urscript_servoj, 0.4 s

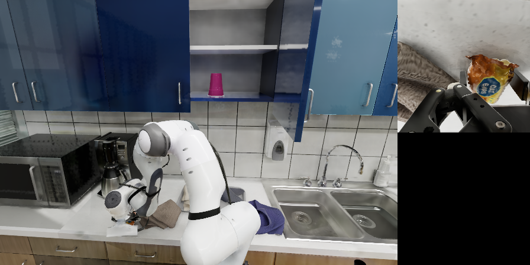R joints 42 34 9 -120 -100 153 128, 411 463 12, 58 11 -81, -19 98 0, 59. Camera -463 37 781, 95 6 -29, 7 -100 0
servoj([0.7270, 0.5930, 0.1597, -2.0950, -1.7379, 2.6779, 2.2307])
rq_move(85)

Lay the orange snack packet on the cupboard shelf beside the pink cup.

servoj([0.7256, 0.5852, 0.1604, -2.1022, -1.7369, 2.6805, 2.2286])
rq_move(83)
